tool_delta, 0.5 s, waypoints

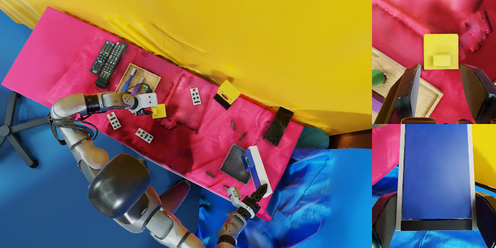R 274 986 -101, 66 32 67, 9 -93 36, 66. L -142 1054 214, 49 87 4, 11 -1 -99, 40. Camera 1131, 0 99 14, 100 0 0

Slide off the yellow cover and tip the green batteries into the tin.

R506505498487501487460 L514502471498500500501
